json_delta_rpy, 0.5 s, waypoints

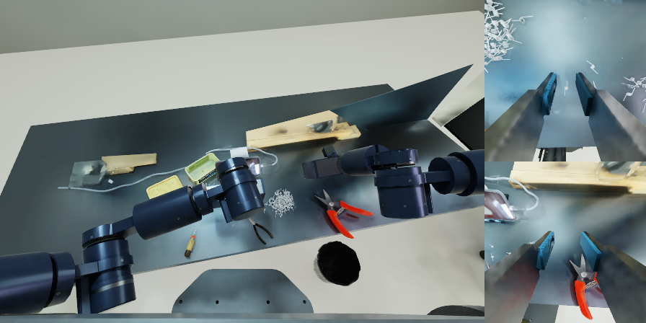R 516 -226 126, 47 11 -88, 21 -98 -1, 35. L 439 25 21, 15 2 -99, 16 -99 1, 25. Base. Head 0 57. Camera 157 -1 720, 54 0 -84, 0 -100 0

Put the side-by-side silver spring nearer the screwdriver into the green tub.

{"right": {"position": {"x": -0.2, "y": 0.1, "z": 0.1}, "grip": 0.37}, "left": {"position": {"x": -1.2, "y": -1.3, "z": -3.2}, "rotation": {"roll": 0.0, "pitch": -0.1, "yaw": 0.0}, "grip": 0.26}}
